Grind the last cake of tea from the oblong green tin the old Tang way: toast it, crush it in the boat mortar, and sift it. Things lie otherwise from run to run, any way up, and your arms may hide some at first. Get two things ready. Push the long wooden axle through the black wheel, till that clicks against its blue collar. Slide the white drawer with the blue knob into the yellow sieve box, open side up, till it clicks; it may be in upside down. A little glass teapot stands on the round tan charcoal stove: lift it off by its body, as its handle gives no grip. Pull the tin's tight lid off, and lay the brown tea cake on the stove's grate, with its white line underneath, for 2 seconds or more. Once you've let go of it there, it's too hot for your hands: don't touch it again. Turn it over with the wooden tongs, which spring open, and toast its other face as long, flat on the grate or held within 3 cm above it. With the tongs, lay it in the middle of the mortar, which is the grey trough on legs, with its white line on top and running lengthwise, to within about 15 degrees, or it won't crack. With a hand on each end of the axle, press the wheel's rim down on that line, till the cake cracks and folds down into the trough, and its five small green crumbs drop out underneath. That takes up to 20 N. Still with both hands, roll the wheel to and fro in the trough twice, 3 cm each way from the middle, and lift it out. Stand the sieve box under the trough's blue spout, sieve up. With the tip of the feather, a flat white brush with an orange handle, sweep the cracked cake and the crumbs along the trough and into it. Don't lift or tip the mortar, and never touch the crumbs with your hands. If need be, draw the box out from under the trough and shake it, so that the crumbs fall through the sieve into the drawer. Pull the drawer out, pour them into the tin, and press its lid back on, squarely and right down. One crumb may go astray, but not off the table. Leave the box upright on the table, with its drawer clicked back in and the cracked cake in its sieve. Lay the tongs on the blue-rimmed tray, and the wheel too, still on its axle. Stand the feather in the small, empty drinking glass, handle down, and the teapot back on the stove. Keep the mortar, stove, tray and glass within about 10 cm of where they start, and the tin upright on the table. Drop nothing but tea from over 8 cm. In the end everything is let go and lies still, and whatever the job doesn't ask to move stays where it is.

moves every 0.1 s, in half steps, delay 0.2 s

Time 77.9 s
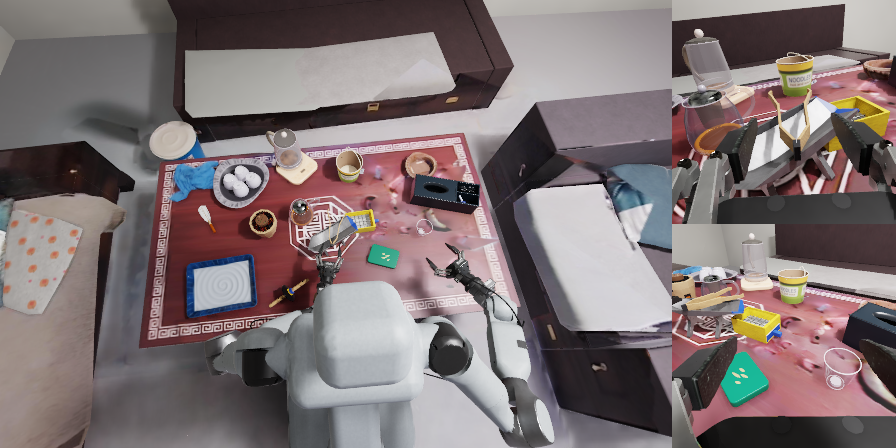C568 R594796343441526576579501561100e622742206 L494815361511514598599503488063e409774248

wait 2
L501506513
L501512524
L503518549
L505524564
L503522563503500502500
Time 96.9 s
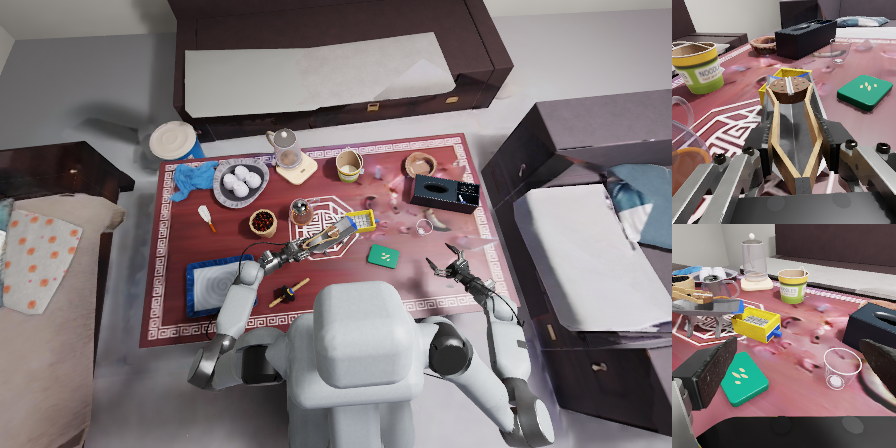C568 R594796343441526576579501561100e622742206 L482818364579531553555501417033e406770236

L502534497
L501530498
L501518498497500501514
L501510498
L501504498499500502496
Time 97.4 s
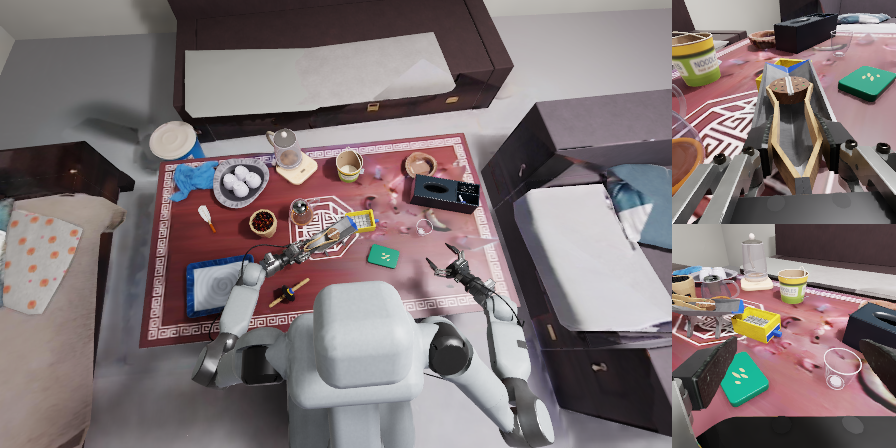C568 R594796343441526576579501561100e622742206 L482825364579531553555501417034e408771237

L501504498499500502491
L501504498500500500493
L499506497
L499506497
L499506497
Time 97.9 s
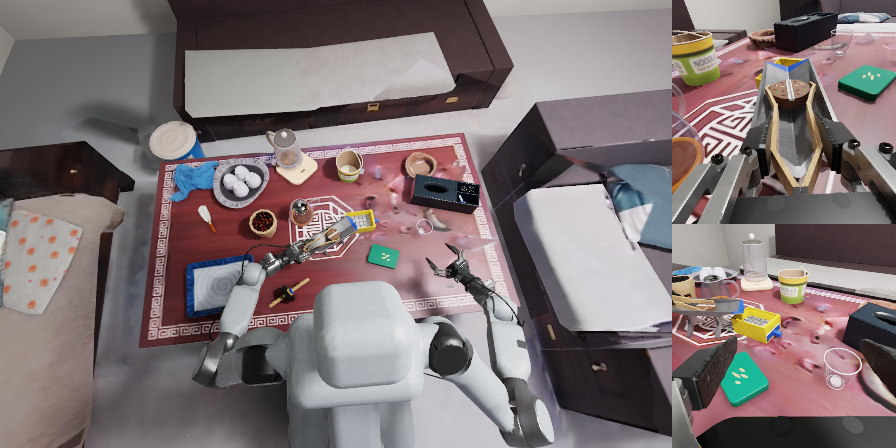C568 R594796343441526576579501561100e622742206 L482825364579531553555501417035e408771237

L499504497
L501504498
L501504498
L501504498
L499504497
L499504497
L501504498
L501504498
L499504497
L499504497
L499504497
L499504497
L499504497
L499504497
L499504497
L501504498
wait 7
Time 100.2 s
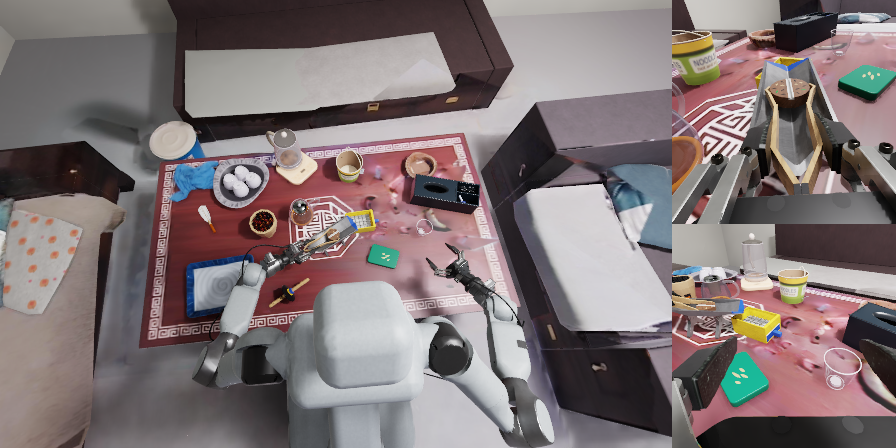C568 R594796343441526576579501561100e622742206 L482825364579531553555501417035e408771237

L500488500
L500474500
L492456497500498500500
L484442499502494501500
L448448482504472500500
L415456466504452500500
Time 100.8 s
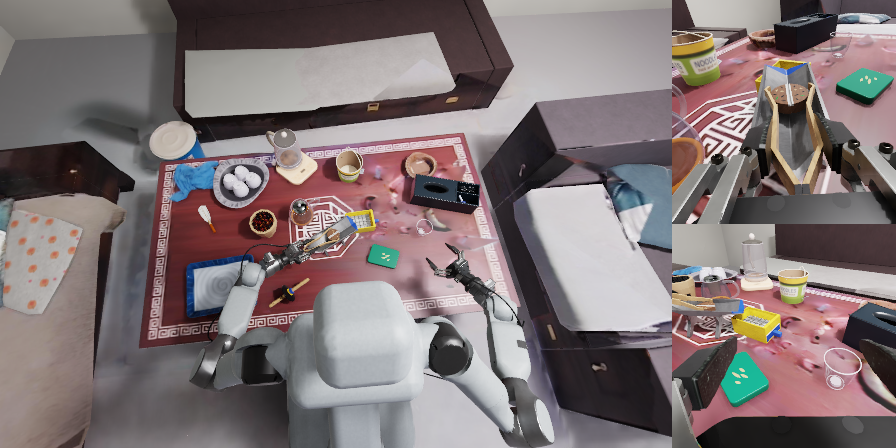C568 R594796343441526576579501561100e622742206 L481821363578532553556500417035e407769233

L394472439500444500500
L387466439503440499500
L382470440503436499500e570454358
L384474440503436499500e592462371
L381478442503434499500
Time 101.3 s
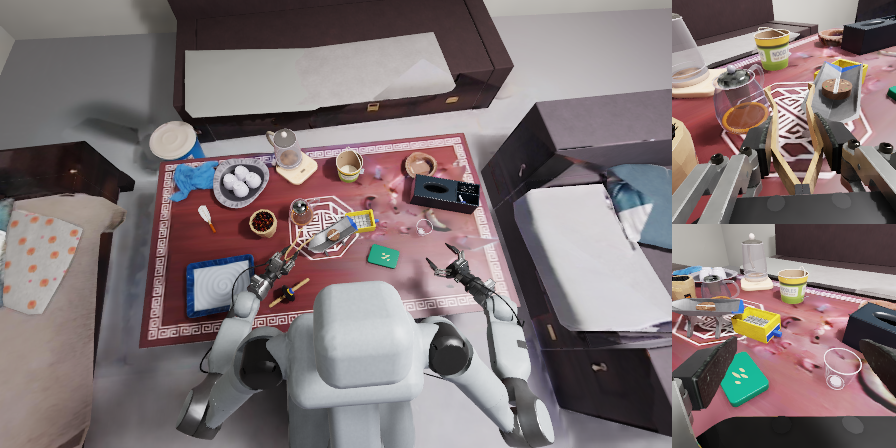C568 R594796343441526576579501561100e622742206 L455814354546532583587502451035e410758205

L380482444504434500500
L380486444504434500500
L380490444503434499500
L381496445503434499500
L383502446504434500500
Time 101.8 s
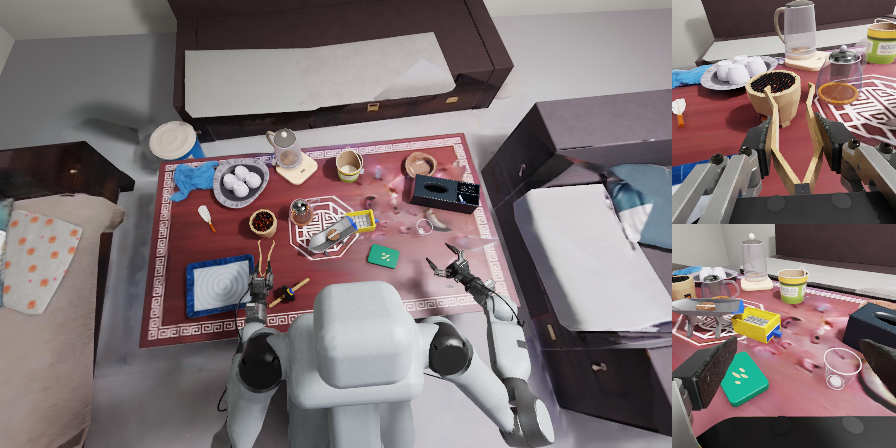C568 R594796343441526576579501561100e622742206 L422812339492531595600502508035e434753183

L385518450504434500500e550530515
L388532453504434500500e531544533
L401552459504436500500
L403564458504436500500
L403572458504434500500e529580586
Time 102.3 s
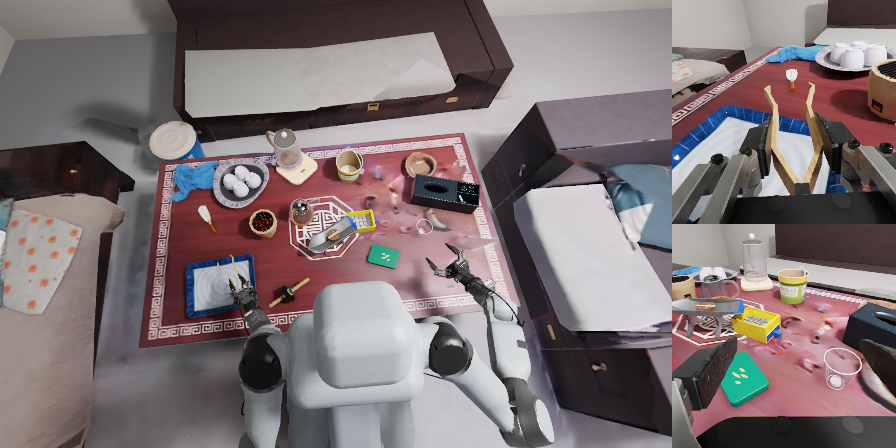C568 R594796343441526576579501561100e622742206 L391818323439529574578503563035e452759184

L397572457504434500500e501578600
L427562478503454499500
L449552487503468499500
L472540492503484499500e467522538
L488534500e446508518
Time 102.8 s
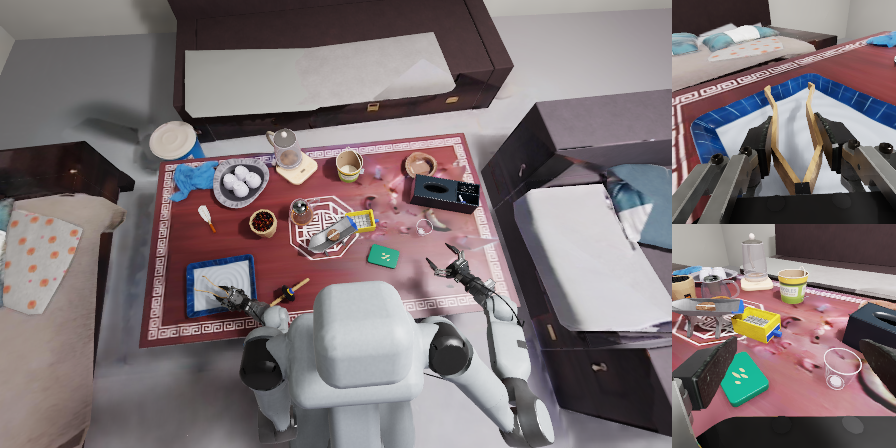C568 R594796343441526576579501561100e622742206 L370835310411528536538502592035e459775202

L494524506
L500522507
L497510505e470502510
L496500507e471500505
L496494507
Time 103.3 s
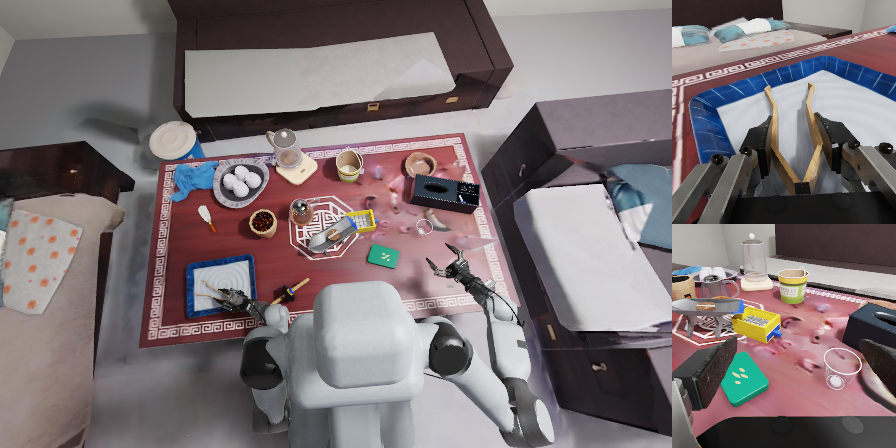C568 R594796343441526576579501561100e622742206 L368843309410528532534501594035e453778207

L497494505
L495494504
L495494504
L495494504
L495494504
L496496502
L497496501
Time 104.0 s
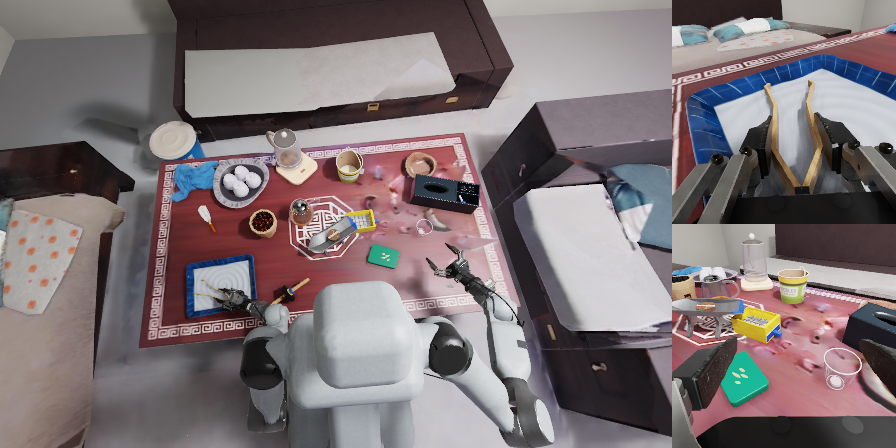C568 R594796343441526576579501561100e622742207 L368843310410528533534501594035e450778208

hold
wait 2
R485504498504494498460 L498498499500500500527
R470506495505490496460 L498498499500500500527
R432516488511476490460 L500500500500500500519e457494501
R402522484517466485467 L501500498500500500505e445492501
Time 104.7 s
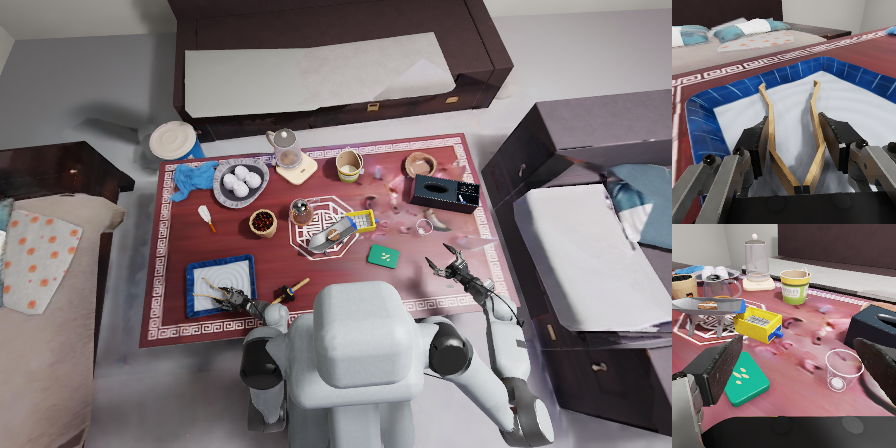C568 R592797343439526575578499563083e622743207 L368843310410528533534501594050e449778208

R379528479518460483479 L518490502
R370528478518456483489 L535486493
R363526478521454482500 L546470498500512500500e471474468
R365526479521454482500e489552547 L551462508500524500500e449460457
R364526476521454482500e481558549 L535452538500546500500
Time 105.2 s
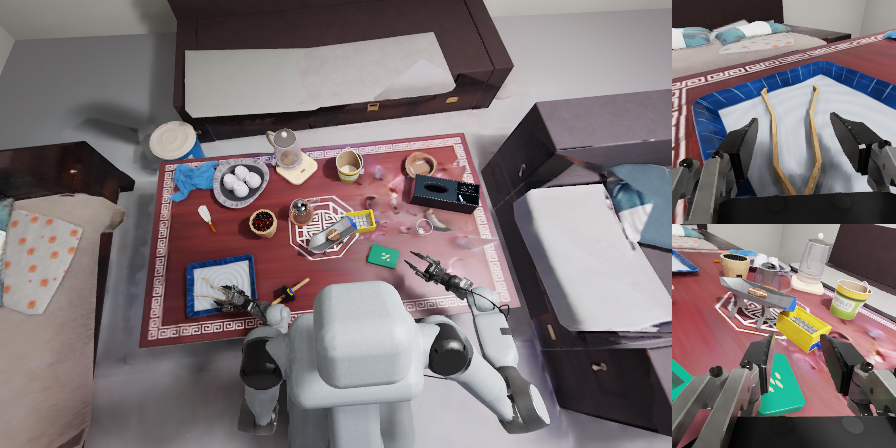C568 R567804337422527556552479583042e623748215 L371840309410527533535500594062e442775205

R363522481522454483500 L522452559500560500500
R363522481522454483500 L514444556499564502500
R363522478522454483500 L522444552500564500500
R363522478522454483500 L536442541502566501500e405396471
R363522478522454483500 L542442531501566503500e417394479
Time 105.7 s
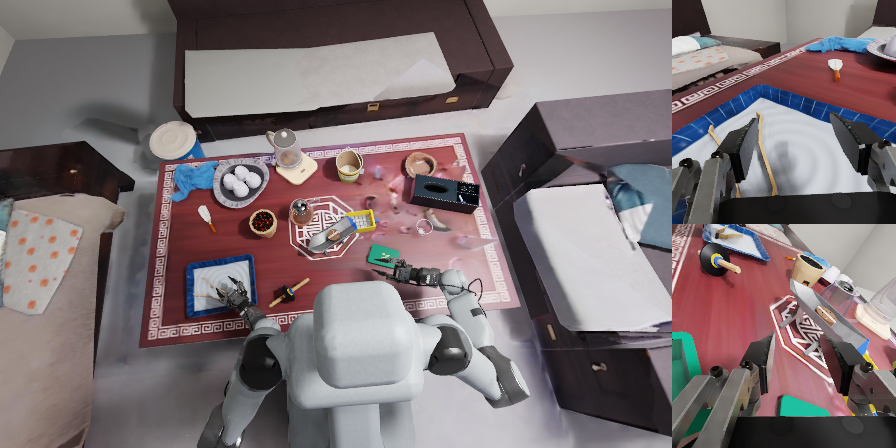C568 R535813331410535527510457590042e620761229 L378829322433527569572500570062e420758195

R363522478522454483500 L549446516499564502500
R363522478522454483500 L554440515499564502500
R366522477521454482500 L561442512499564502500e438404509
R369524479521456482500 L562444510501566503500e457422508
R387520484518462486500 L554444508501562503500
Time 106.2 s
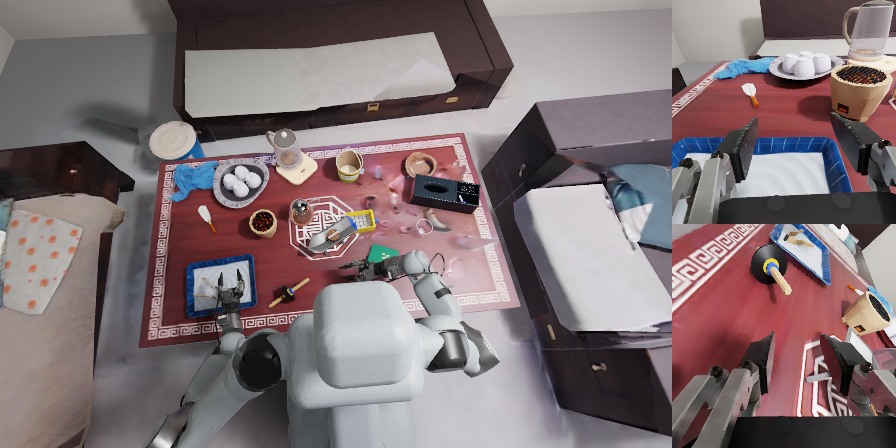C568 R502821325413548498467444576042e609775249 L393814332483526595598499518062e397732194

R405518486515468488500 L550444510500562504500
R440514491509478489500 L547454508501556503500e475470522
R459508493506486494500e489498547 L538462507501548503500e495498508
R486506500502494497500e510492532 L515474507499528502500
R498506499 L508480510501516503500
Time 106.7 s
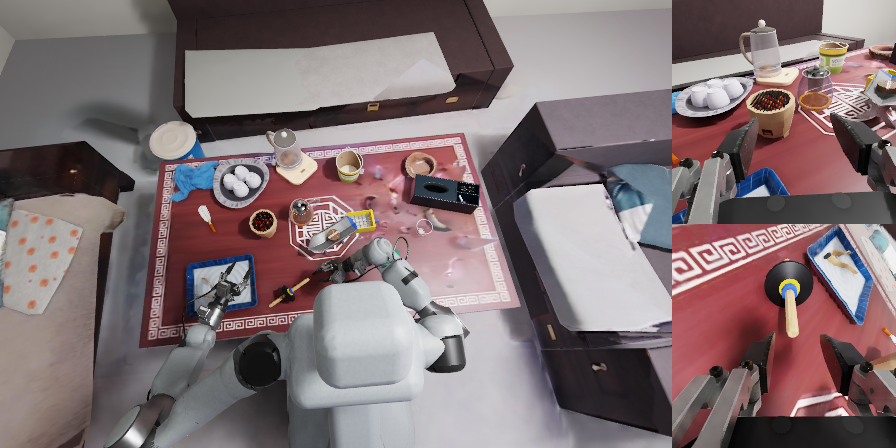C568 R480826321421559482442440556042e594782267 L411800335536525590593499463062e387717200

L504494500499508502500e506512494
L499502497e512516489
L496500500
hold
hold
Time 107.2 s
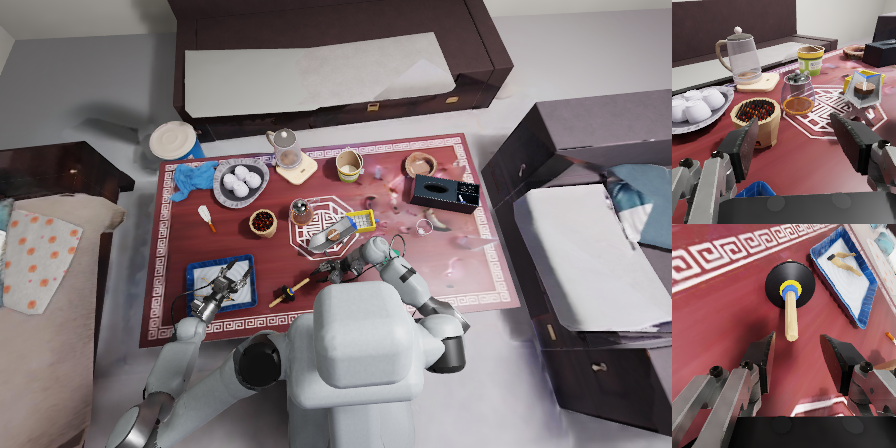C568 R478826321422560481441441554042e594782270 L413797336545526586588500453062e387719201

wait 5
R488510497
R475520494
R461528487500498500500
R456534484
R457532485e482502517
R462528488e491498522
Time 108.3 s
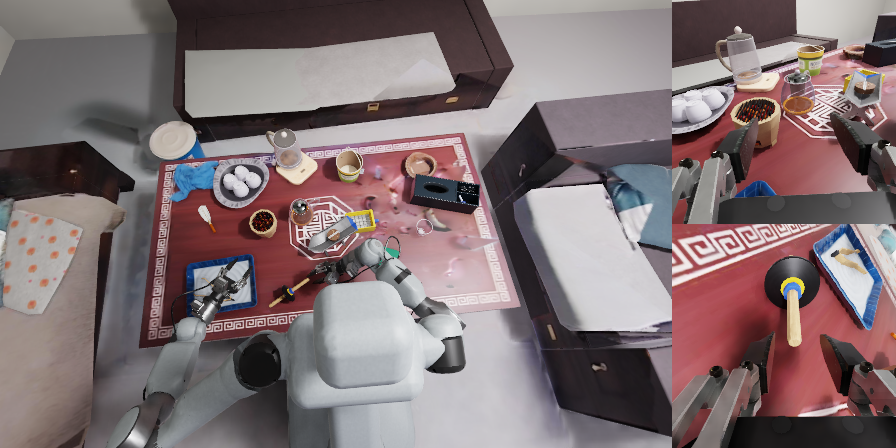C568 R473831320423561481440441554042e591783271 L413797336545526585588500453062e387719200

R475526491
R476520492
R486510496
R494502499e503496511
Re507496511
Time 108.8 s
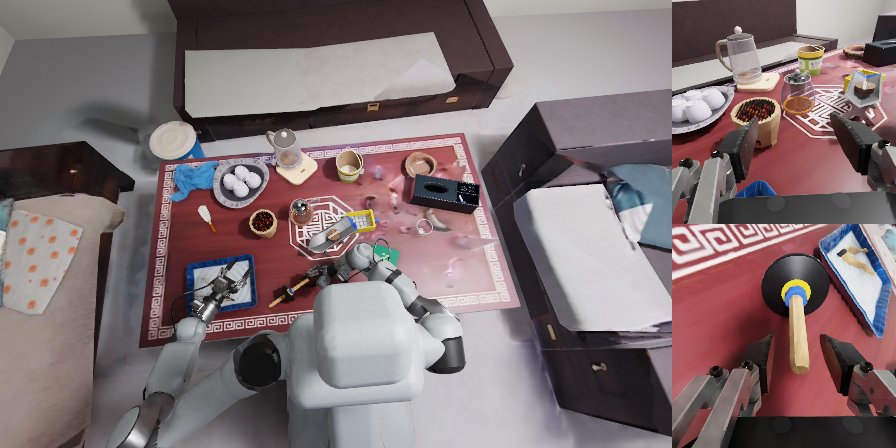C568 R466837318423561481440441554042e588783273 L413797336545526585588500453062e387719200

hold
hold
hold
hold
R500500500500498500460
R500500500500498500460
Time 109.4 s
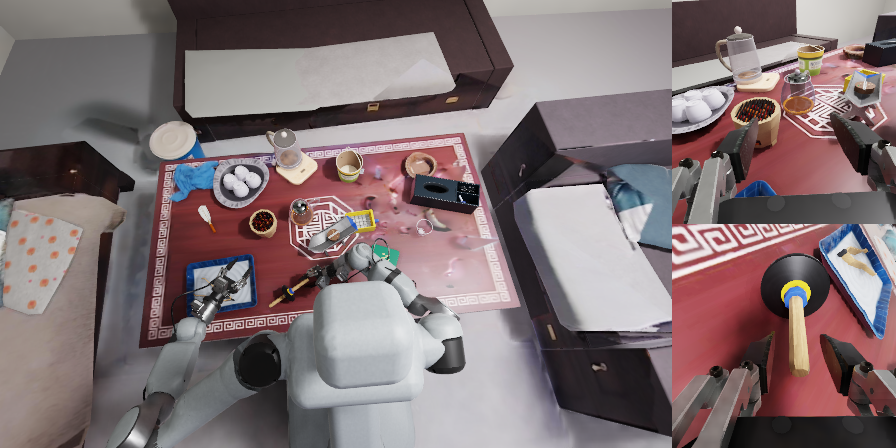C568 R465837318423560480440441554042e588783274 L413797336545526585588500453062e387719200

R501500498500500500469
R499500497500500500487
R499500497500500500487
R499500497500500500487
R499486497
R499472497
R503446502497504505490 Le516522486
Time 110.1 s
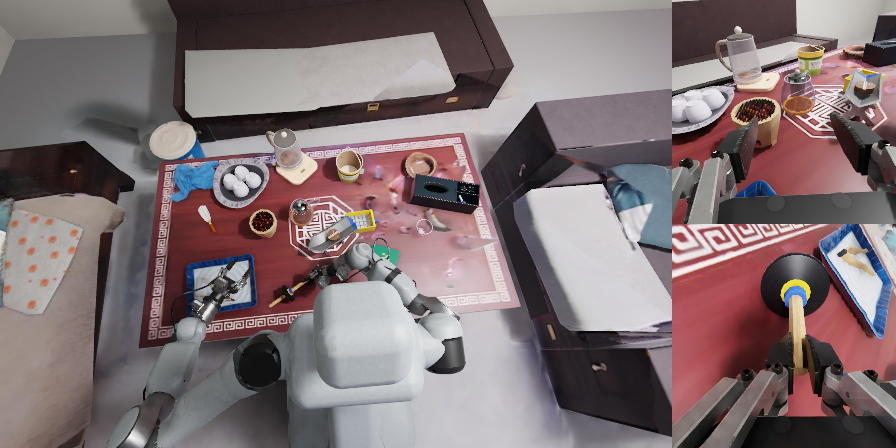C568 R466837318423561480440441554014e588783274 L413797336545526585588500453062e388719200

R506430509494510506490 Le521526482
R521434523484528511490 L496496502
R530440531475542517490 L498496503
R546456536468550518490
R545454538467554519490 Le514518490
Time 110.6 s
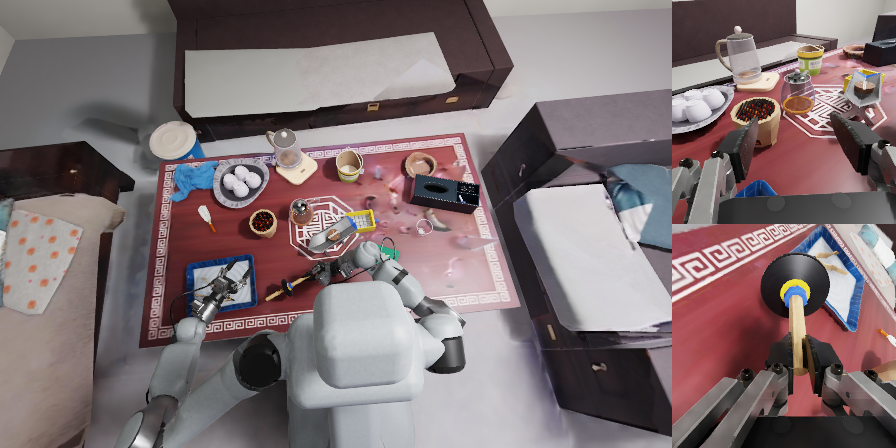C568 R468824321418555486451443566014e593782270 L413797336545526585588500453062e390722198

R548462540468554518490 Le516522489
R549468538468552518490 L498498503
R552478542467554519490 L510504511495498497479
R553484543467554519490 L521514515489494495479
R555492544467554519490 L550528536477490488484
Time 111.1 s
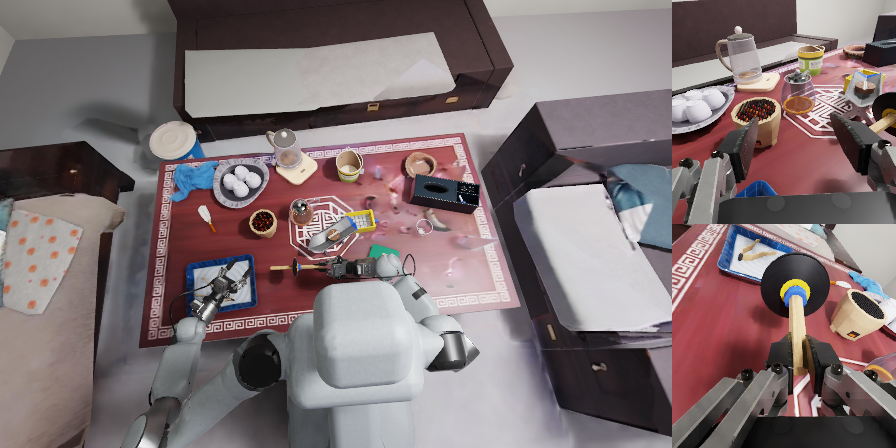C568 R479815331410541514498464593014e598781249 L413797336545527585589500454059e392725197

R557494548467554519490 L574540551466486483495
R559498546467554519490 L599536564458484481500
R559496546467554519490 L609534571454482479500e479546564
R556496547467554519490 L619514577454484479500e486572576
R557494548469554519490e460494454 L619500581454482479500
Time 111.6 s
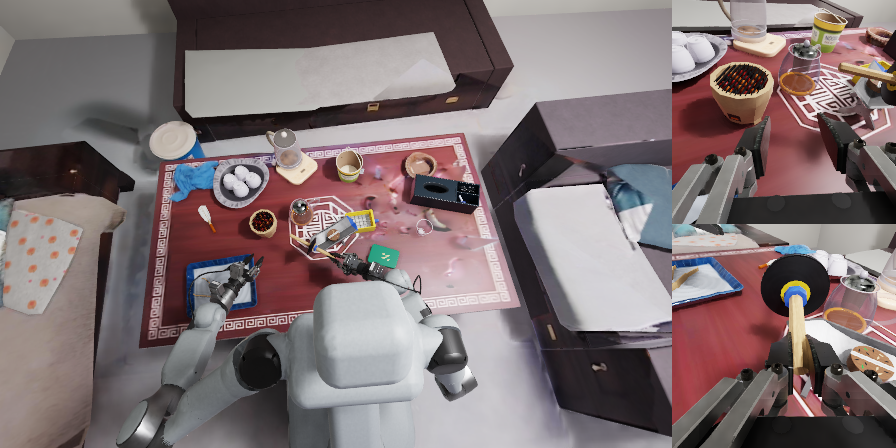C568 R492813343418536545547496588014e592779229 L425810347536547580593477472041e388729205

R550494541473546516490e476494471 L620476587457482478500
R539496532477538514490 L621466590457482478500
R524492522486526510490 L620458594457482478500e548622672
R517492515491516506490e511498502 L618456597457482478500e553592698
R509494508495508504490e541496514 L606466590455482481500
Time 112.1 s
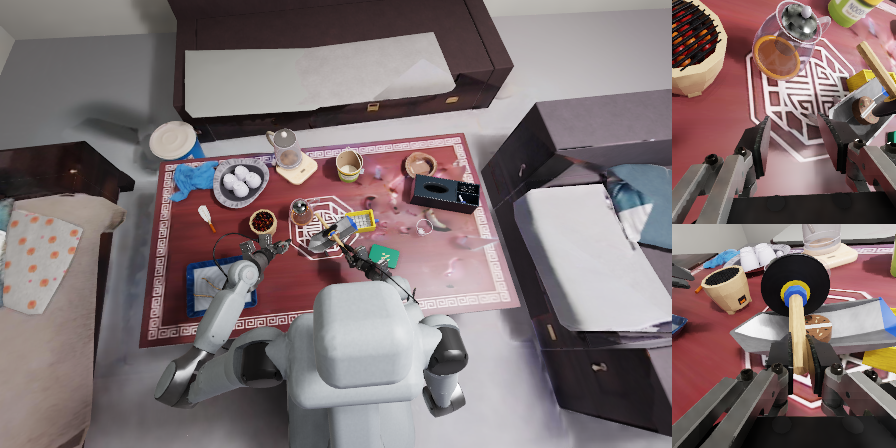C568 R504813354436540566577524560014e582778219 L451813363534574559588454507041e393755231

R499494502 L608468588455482481500
R494492501 L588474578463484484500e551498668
R498492503e529498514 L572480566468486487500e530472637
R498492503e536496518 L537494542477490495500
R496494502 L528496527486494496500
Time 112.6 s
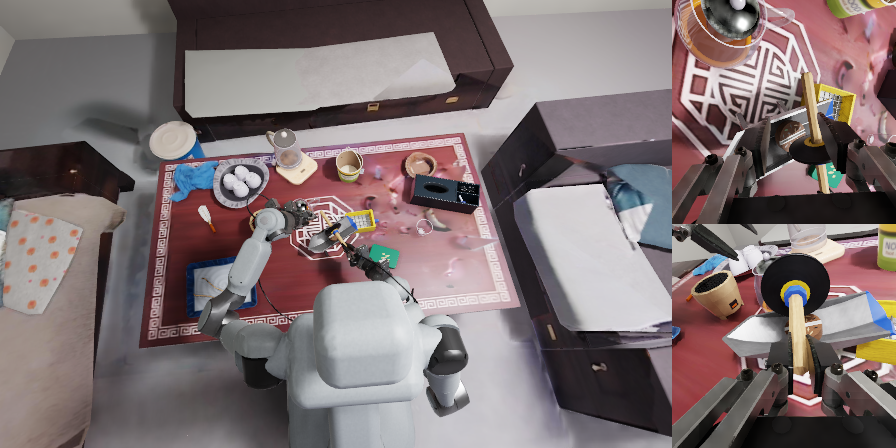C568 R506813355439542568579527554014e584778220 L476807380540584536577448537041e407768273

R494492501 L508502510494496499500e492480524
R498492503 L503502502e485482509
R498492503 L494504499
R498492503
R498492503
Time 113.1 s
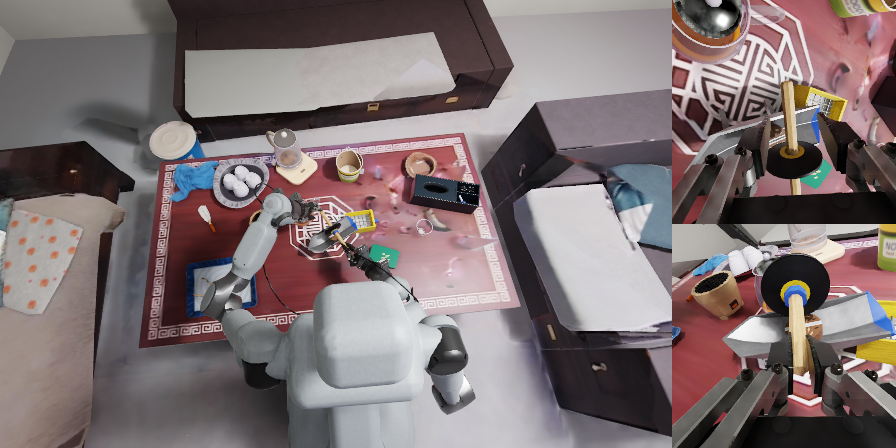C568 R506813355439542568579527554014e589777222 L482806386541587528573450547041e409763286

R499494502
hold
hold
hold
hold
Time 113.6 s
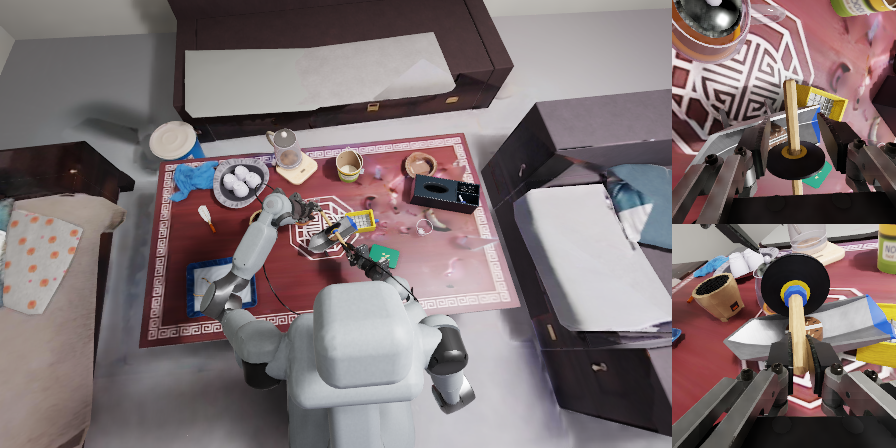C568 R505812355439541568579527555014e589777222 L481807386541587528573450547041e409763286

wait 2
L507514504
L513528510
L522544514497500498500e497488517
L525552513e494484520
L515550514
L514544511
L518534509
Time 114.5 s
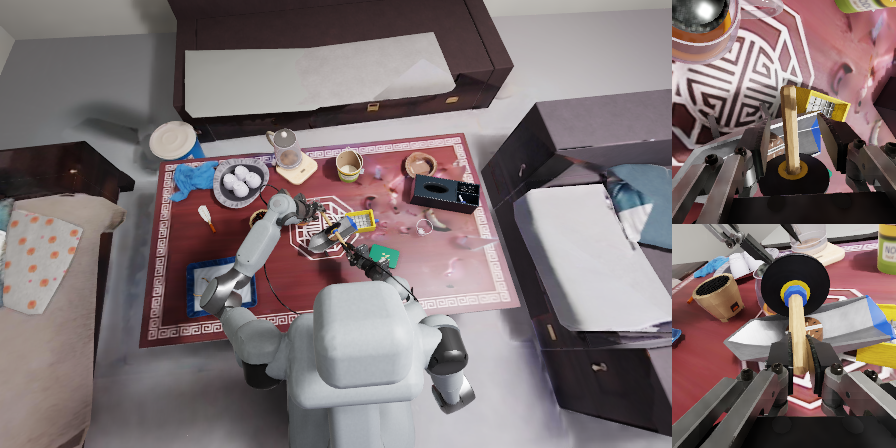C568 R505812355439541568579527555014e589777222 L485814389542586528572449548041e409761289

L515528507e503494511
L509518501500502500460e495490508
L500508500499500502460
L497502501499500502471
L500500500500500500487
